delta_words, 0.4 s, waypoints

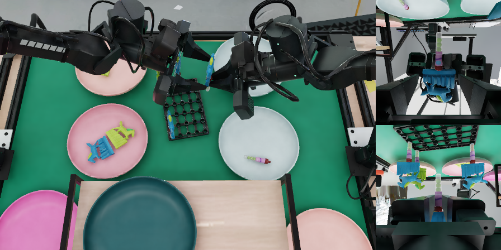R 55 600 362, -90 44 6, -7 1 -100, 10. L 39 570 364, 95 17 -25, 25 0 97, 67. Camera 749, 0 92 39, 100 0 0

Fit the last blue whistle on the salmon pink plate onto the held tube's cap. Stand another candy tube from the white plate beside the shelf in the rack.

R close 10 L left 56 up 59 away 15 tipleft 1 open 1
